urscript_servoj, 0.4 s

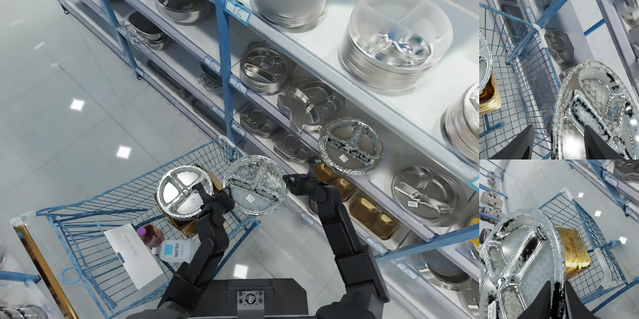R joints -19 26 18 -99 -70 -14 56, 482 -153 4, 55 64 -53, 22 -72 -65, 12. L joints 11 -2 -31 118 26 60 -53, 430 68 20, 80 -23 -56, 23 -74 63, 41. Camera 77 17 1067, 41 0 -91, -2 -100 0
servoj([-0.3241, 0.4606, 0.3112, -1.7362, -1.2276, -0.2523, 0.9698]) # right
rq_move(225) # right
servoj([0.1957, -0.0266, -0.5357, 2.0561, 0.4533, 1.0487, -0.9169]) # left
rq_move(151) # left

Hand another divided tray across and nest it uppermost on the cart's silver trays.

servoj([-0.3256, 0.4606, 0.3112, -1.7362, -1.2276, -0.2523, 0.9698]) # right
rq_move(255) # right
servoj([0.1982, -0.0154, -0.5316, 2.0266, 0.5147, 1.0534, -0.8921]) # left
rq_move(149) # left
